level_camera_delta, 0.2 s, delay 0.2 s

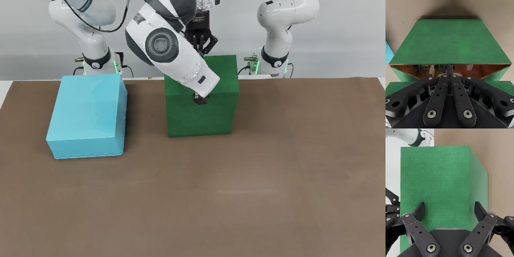R 51 639 643, 32 80 51, 7 52 -85, 88. L 31 639 735, 5 92 -39, 100 -1 9, 0. Camera 889, 2 81 59, 100 -2 0

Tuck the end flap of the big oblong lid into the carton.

R487513504495498502499 L499502505502499502500
